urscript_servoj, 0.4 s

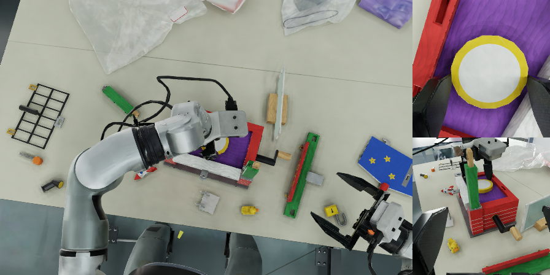R joints 13 -73 -20 3 69 -2 76, 232 -222 192, 44 88 -14, 89 -45 -1, 82. L joints -104 30 -81 21 -55 67 -44, 320 4 93, 5 -24 -97, -96 -28 1, 62. Camera 141 -16 837, 24 4 -97, 17 -98 0
servoj([0.2317, -1.2733, -0.3543, 0.0489, 1.2023, -0.0389, 1.3191]) # right
rq_move(2) # right
servoj([-1.8127, 0.5230, -1.4168, 0.3633, -0.9529, 1.1747, -0.7599]) # left
rq_move(65) # left

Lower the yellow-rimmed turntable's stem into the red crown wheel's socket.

rq_move(0) # right
servoj([-1.8015, 0.5182, -1.4204, 0.3671, -0.9456, 1.1651, -0.7563]) # left
rq_move(191) # left
